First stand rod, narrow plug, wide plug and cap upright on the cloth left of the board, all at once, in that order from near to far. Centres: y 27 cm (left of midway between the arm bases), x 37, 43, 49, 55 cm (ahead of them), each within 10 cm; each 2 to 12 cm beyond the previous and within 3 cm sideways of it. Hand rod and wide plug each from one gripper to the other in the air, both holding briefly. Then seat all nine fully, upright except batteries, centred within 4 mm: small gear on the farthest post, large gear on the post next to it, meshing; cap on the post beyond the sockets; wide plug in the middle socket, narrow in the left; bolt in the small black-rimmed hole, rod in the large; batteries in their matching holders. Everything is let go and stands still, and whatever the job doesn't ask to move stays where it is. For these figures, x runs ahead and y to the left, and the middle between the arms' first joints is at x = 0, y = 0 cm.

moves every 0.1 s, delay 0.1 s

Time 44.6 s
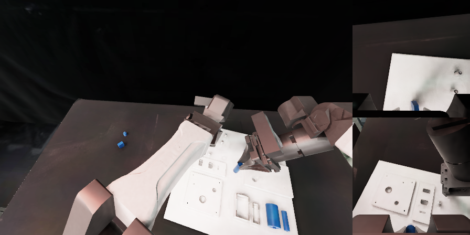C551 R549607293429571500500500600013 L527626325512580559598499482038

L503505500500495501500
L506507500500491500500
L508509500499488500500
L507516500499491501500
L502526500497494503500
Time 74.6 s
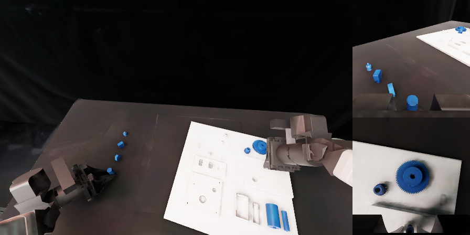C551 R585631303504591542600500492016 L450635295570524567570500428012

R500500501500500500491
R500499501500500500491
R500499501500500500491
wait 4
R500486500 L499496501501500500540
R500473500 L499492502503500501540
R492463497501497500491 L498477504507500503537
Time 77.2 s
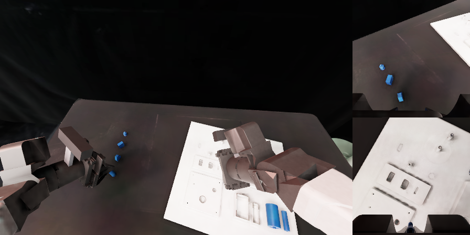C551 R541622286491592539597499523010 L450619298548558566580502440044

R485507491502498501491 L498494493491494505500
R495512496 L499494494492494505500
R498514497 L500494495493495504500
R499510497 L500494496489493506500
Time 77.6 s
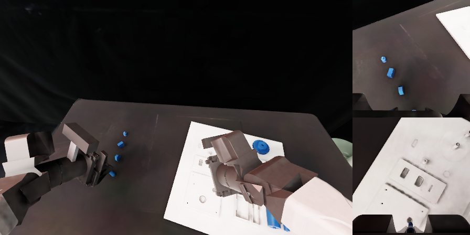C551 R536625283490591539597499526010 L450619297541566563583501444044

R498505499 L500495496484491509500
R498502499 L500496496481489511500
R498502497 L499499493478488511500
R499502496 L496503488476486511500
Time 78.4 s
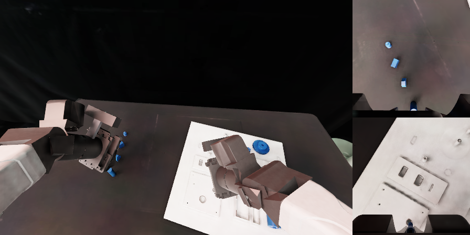C551 R536627283490591540597499525010 L450618298519588543591500458044

R498497500 L498510490496497501500
R498496500 L500511493497499501500
R499497500 L501512495
R499497500 L501509498
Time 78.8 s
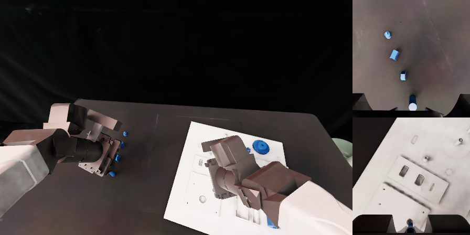C551 R536627283490591540597499526010 L449621296517591539592500461044

R500497500 L501507498
R500497500 L502504499
R500497500 L502502499
L502502499
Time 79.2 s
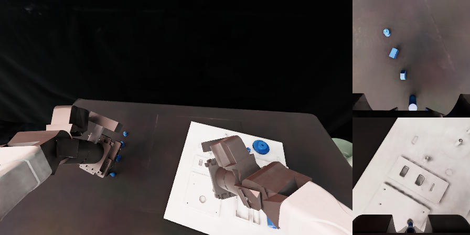C551 R536627283490591540597500526010 L449622295516591538592500461044

L502502499
L502501499
hold
hold
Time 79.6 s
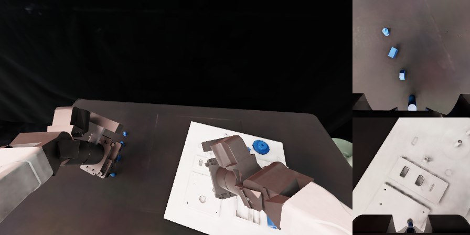C551 R536626283489591541597500526010 L449623295516591538592500461044

hold
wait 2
R500502500500501501491 L500506499
R499504500 L500512499
R499504500 L500512499
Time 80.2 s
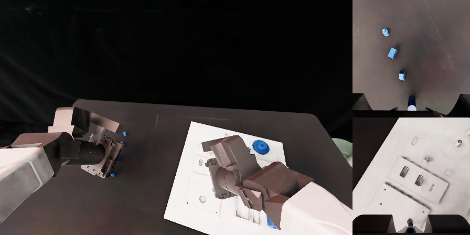C551 R536627283490591541597500526010 L450624295516591538592500461044

R499504501 L500511501
R499503502 L500509504
R499504501 L500510504
R499505501 L500511503
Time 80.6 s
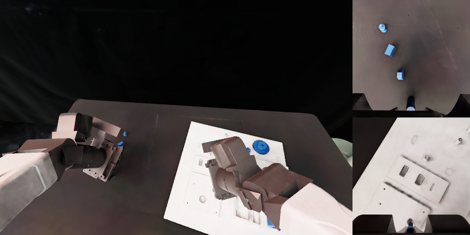C551 R536627283490591541597500525010 L450627294516591538592500461044

R499505501 L500512503
R499504502 L500510502
R499503502 L500509502
R499503501 L500508502
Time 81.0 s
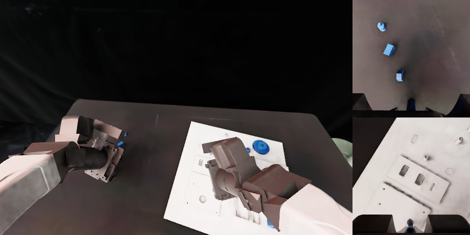C551 R536628283489591541597500525010 L450630295516591539592500461044

R499503501 L500507502
R499503501 L500506500
R499503501 L500505500
R499503500 L500504500
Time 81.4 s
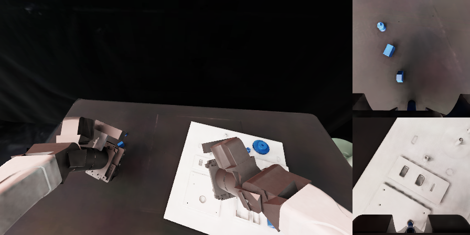C551 R535628283489590541597500525010 L450631295516591539592500461044

R500503500 L500504500
R500503499 L500504500
R500503499 L500503500
R500503499 L500502500
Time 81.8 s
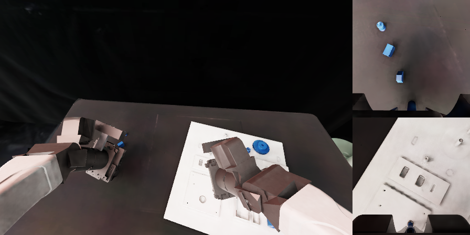C551 R535628283489590542597500525010 L450631295516591539592500461044

R500502499
R500502499
R500502499
hold
hold
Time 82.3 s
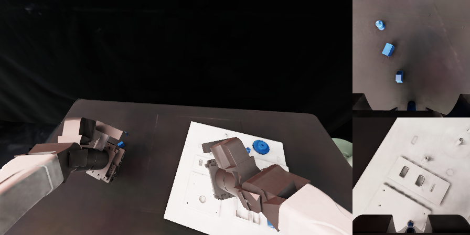C551 R535628283489590541597500525010 L450632295516591538592500461044

hold
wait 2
R500501500 L500499500500499499460
R500503499 L500499500500499499460
R501504499499500499491 L500499500500499499470
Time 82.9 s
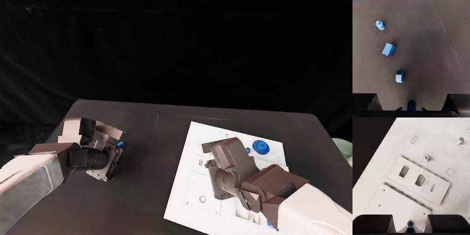C551 R535629283489591541597500525010 L450632295516591538592500461022

R500503500 L500499500500500499488
R500502500 L500499500500500500488
R500502500 L500499500500500500488
R500502500499500500491
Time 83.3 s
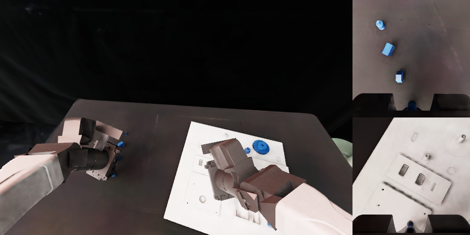C551 R536630283490591540597500525010 L450632295516591538592500461013

R500503499
R500502499
hold
hold
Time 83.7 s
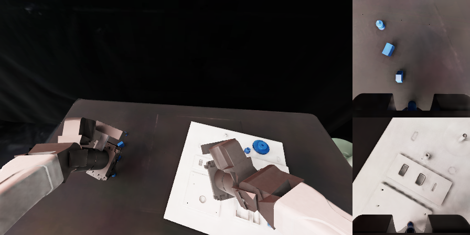C551 R536631283490591540597500525010 L450632295516591538592500461013

hold
R500502500
R500504500502499500491
R500505500
R500505500
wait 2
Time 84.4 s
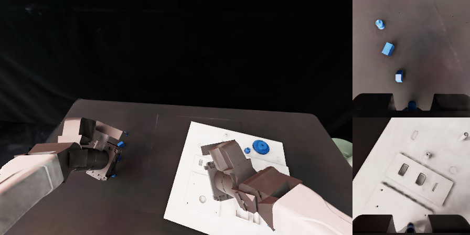C551 R536632283489591540597500525010 L450632295516591538592500461013

hold
hold
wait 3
R500497501501500501521 L500485500
R499492501502500501521 L500470500
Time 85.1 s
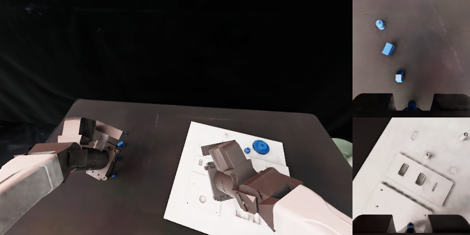C551 R536632283489591541597500525010 L450632295516591538592500461013

R499483503505500502519 L514467496501503500490
R499473505508500504500 L528471491501505500490
R498465507510501505500 L539479483500507500490
R507462512509503504524 L544486481499506500490
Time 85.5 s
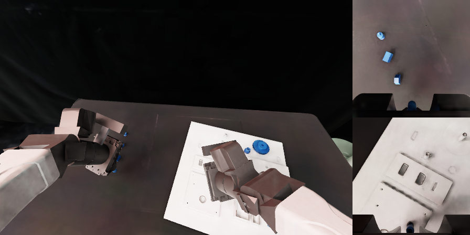C551 R536630283489590542597501525030 L454624295518590539591500458012

R516465518506505503524 L541489482499504500490
R523468521502507501514 L539491483500502501490
R521472519502506501500 L527493486
R523477519501504500500 L528495486500500501490
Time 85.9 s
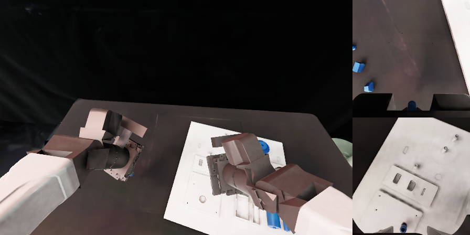C551 R539623287488587547598503519054 L470620292522590537587499451012

R527485518499503499500 L529495485500500501490
R533487521497504498500 L535495483500501501490
R527489519498503498500 L529495486
R526490518498502498500 L529495487501501501490
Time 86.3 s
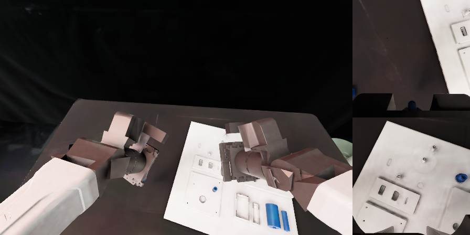C551 R548619294492587548599503512054 L481620288523591535585498447012

R527491518498501499500 L530494488501500501490
R531491522498501499500 L535493488501501501490
R528492519 L530493491
R527492518499501498500 L530495492501500501490
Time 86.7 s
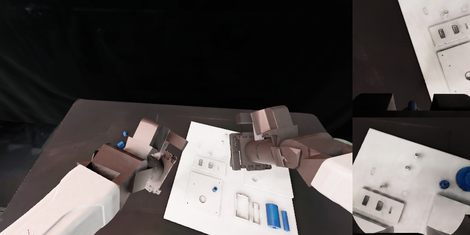C551 R556618300495588546600502508054 L492618284525591534583498444012

R527493519498501498500 L530500491500500501490
R531493524498502499500 L535502490500500502490
R527494519 L529504490
R529495517499502499500 L530503491500501502490
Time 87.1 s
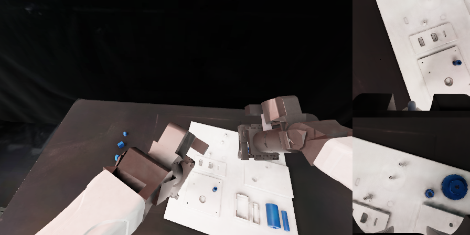C551 R564618307497589545600501504054 L504617282527590534581498441012

R528495517498501499500 L531503492500501502490
R531495523499502499500 L537503491500502502490
R527495519 L530503491
R530497518499503498500 L526506491499501502490
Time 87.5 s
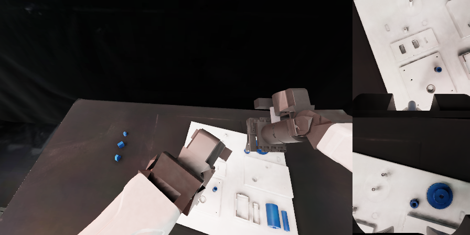C551 R572619314499590544600501500054 L516617279528590533579498438012

R530497519499503499500 L523507492499501502490
R532497524499503499500 L525508493500502502490
R527497517 L519508494
R523501512499502499500 L511513495
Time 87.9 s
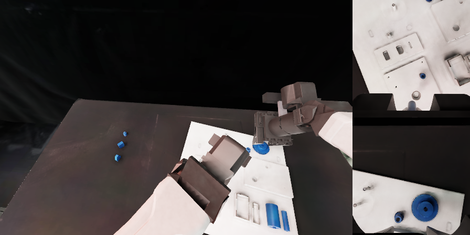C551 R581620321502590544600500495054 L524618277529590532577498436012

R517504508499502499500 L503517500
R515505510 L500520503
R515504510 L499523502
R512503508 L497520501
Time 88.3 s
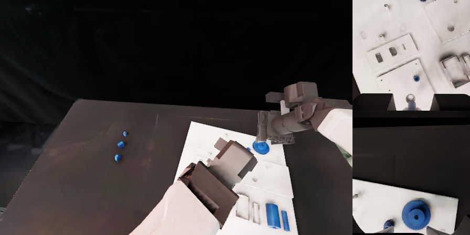C551 R585623323504591542600500492054 L526620276529590532576498435012

R509501506 L498515501
R506501506 L498511501
R505503506 L498509501
R505506505 L497510501
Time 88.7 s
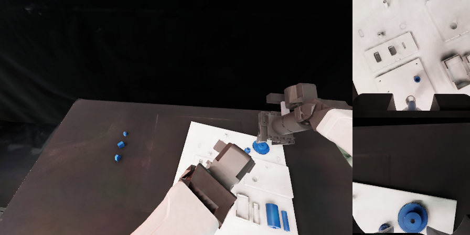C551 R587625324504591542600499491054 L527622276529590532576498435012

R505509503 L497510500
R505506503 L497509500
R505504503 L498506500
R505501504 L500503500
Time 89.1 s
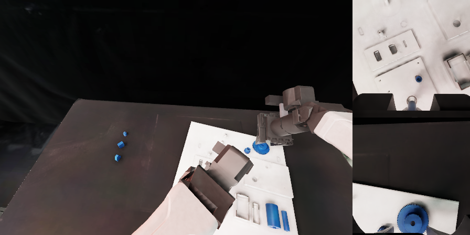C551 R587627324504591542600499491054 L526624276528591532577499436012

R505501504
R505501503
R505501503
R504500502
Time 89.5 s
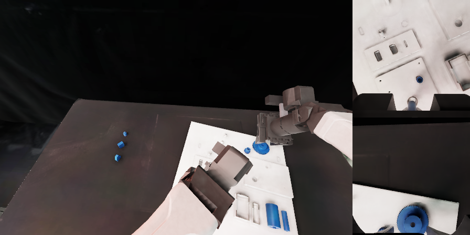C551 R587627324504590542600499492054 L526625277528591532577500436012

R503500502
R502498502
R500498502
R500498502
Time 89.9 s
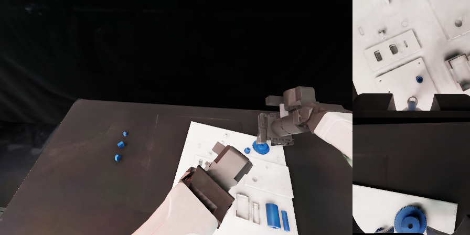C551 R588628324504591542600499492054 L526625277528591532577500436012

R500497502
R500498502
R500498502
R500497502
R500498501
R500498501
hold
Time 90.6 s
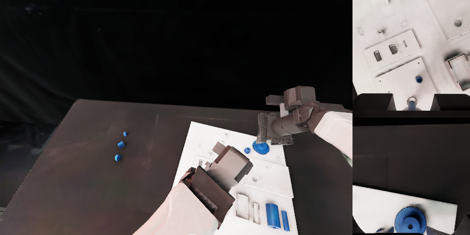C551 R588627325504590543600499492054 L526625276528591532577499436012

hold
R500504499 L500502500
R501507499 L501504500499499500490
R501509499 L501505500
R501512498 L501505500
R500516495 L501504501
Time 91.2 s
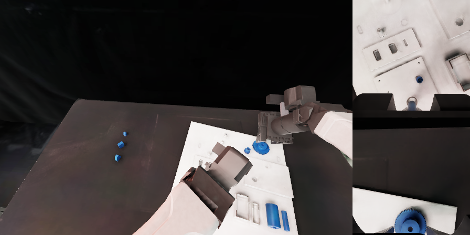C551 R588627326504589545600499492054 L526626276527591532577499436012

R500515494 L501503501
R500516494497501501500 L502503501
R500515494 L502503502
R500514495 L502503502
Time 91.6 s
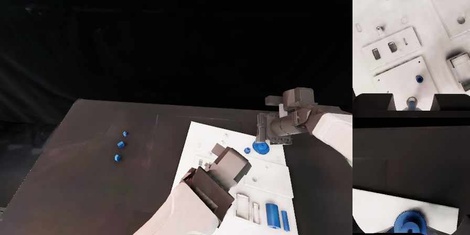C551 R588629326504589545600499492054 L526627276526591531577499437012

R499514494 L502502502
R499512494 L502501501
R499511493 L502500501
R499510493 L502500501
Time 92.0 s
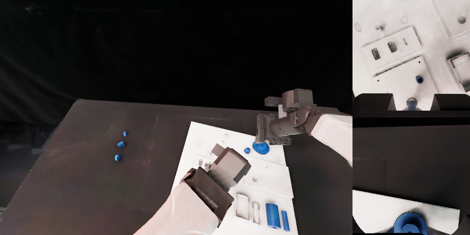C551 R588630327504589545600499492054 L526627276527591531577499437012

R499510493
R499510493
R499508494
R500505496
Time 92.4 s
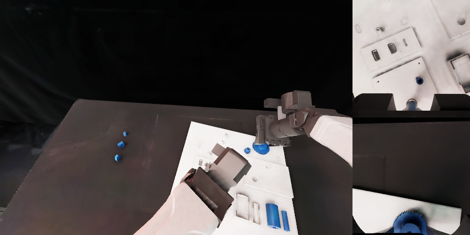C551 R588632325504590543600499492054 L526627276527591532577499437012

R500502499
hold
hold
R500500499500500500460 L499501500
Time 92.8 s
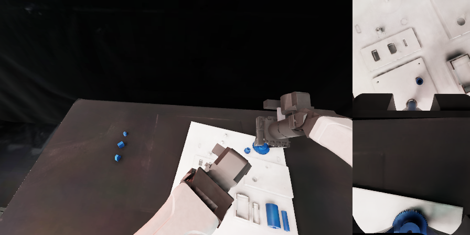C551 R588632325504590543600499492054 L526627276527591532577499437012

R500500499500500500460 L499502500500501501490
R498501499500500500460 L499502500
R499501498499500499470 L499502500
R500501498499500499470 L499503500
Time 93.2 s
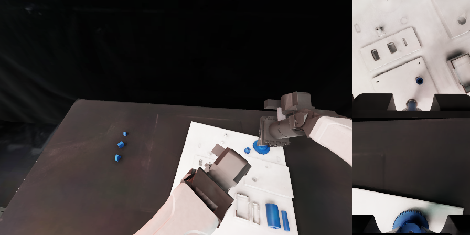C551 R588632325503590543600500492030 L526628276527591532577499437012

R500501498499500499470 L500503500
L500503500499501501490
L500504500
L499503500
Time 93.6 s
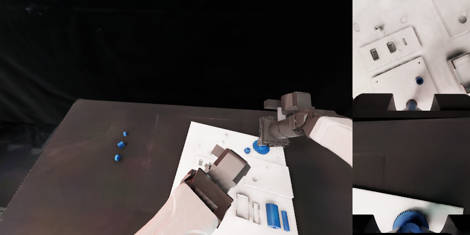C551 R588632325503590543600500492030 L526629276527591531577499437012

R501501498
R501501498
R501501498
R501501498
R501500498
R501501498
R501501498
hold
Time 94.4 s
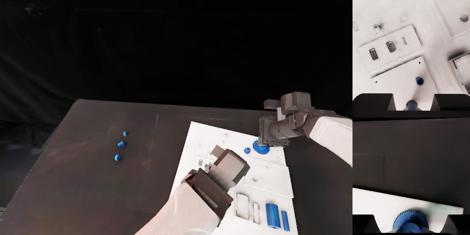C551 R588632325504590543600500492030 L526629276526591531577499437012

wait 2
L499501500501500500490
L500502500501501499490
L500503500
L500504500
L500503500
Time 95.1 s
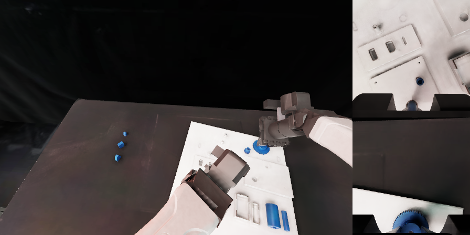C551 R588632325504590543600500492030 L526630276527591531577500436012

L500502500
L500502500
L500502500
L500502500
L500502500
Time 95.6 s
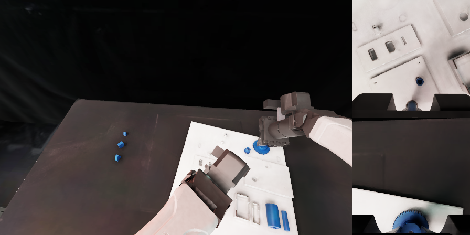C551 R588632325504590543600500492030 L526630276527591531576500436012

L500502500
L500502500
L500502500
L500502500
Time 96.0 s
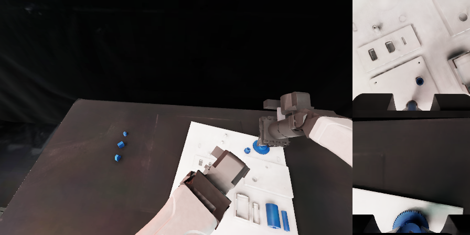C551 R588632325504590543600500492030 L526630276527591532576499435012

L500502500
L500502500
L500502500
R500487499 L501497500501500499528
R500474499 L501492501502500498528
R492459499500497500490 L502477502504500495526
R484444506503493501490 L504458505508500492505
R471443518508491501490 L499447508508498492500
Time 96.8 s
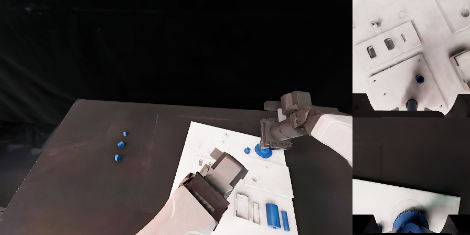C551 R588630320505593536600498491030 L525630276528591532576499435042

R458448523510488501490 L491443510506497494500
R452460521510487502490 L485449510503496497500
R451470519509488502490 L473462515500495500500
R454475521509490502490 L463472516500495501500
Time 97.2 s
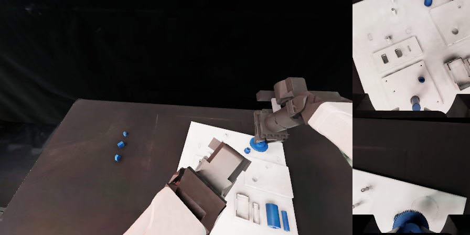C551 R578621322502593536600498501030 L524619278531587537578499437040

R456477524510491503490 L457478516499496501500
R466479525510493503490 L467481511
R465485524510493503490 L469484510500499500500
R463488523509493503490 L467487509500499500500
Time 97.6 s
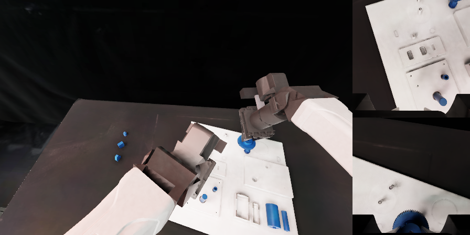C551 R566618322499593536599498510030 L512616285527588538582499443040

R456488525509492504490 L461490511499499501500
R461486525510493504490 L467489509
R467489524510494504490 L467489510500499501500
R474493522510495505490 L467490510500499501500
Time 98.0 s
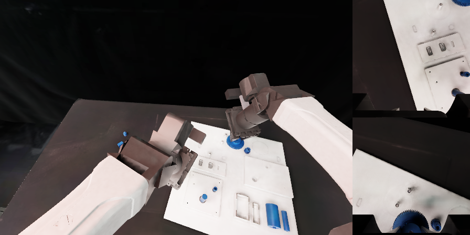C551 R556620323496594535598497517030 L500617289525589537584499446040

R476497524510495505490 L463492512
R480497525510496505490 L469491509
R481501524511497505490 L468493510500499501500
R483504523511497505490 L468494510
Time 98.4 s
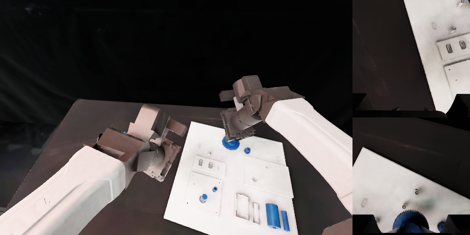C551 R553622323496594534598497519030 L490617294523590537586499449040

R485505523511497505490 L464496513499499501500
R487496526512498505490 L471496511
R486488529514498506490 L469498512499499501500
R486485529514498506490 L470499515499500501500
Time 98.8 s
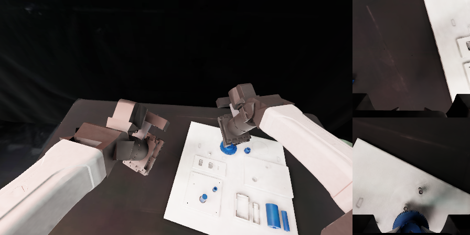C551 R553628321496595532598497520030 L479618297521590537588499452040

R486485529513498506490 L466499519500499500500
R486483529513498506490 L472496517
R486482529514498506490 L471496518502499500500
R486482529513498506490 L471495520502499500500
